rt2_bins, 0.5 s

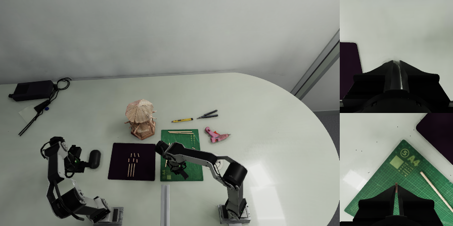R 198 -29 52, 2 2 -100, 77 64 3, 3. L 192 428 95, -1 0 -100, 2 100 0, 12. Camera -106 -19 1015, 56 0 -83, -2 -100 -2

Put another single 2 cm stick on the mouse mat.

0 139 181 132 130 121 186 255 128 128 128 128 128 128 220
